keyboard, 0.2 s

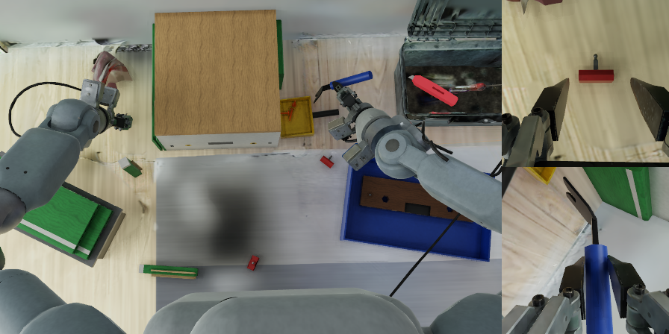R 209 1157 409, -29 64 71, -63 -69 36, 20. L -346 1280 365, 7 95 29, 98 0 -22, 54. Camera 1330, 0 98 18, 100 0 0

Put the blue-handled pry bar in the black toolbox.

R> d26 r7 w9 k4 e6 j4 x20
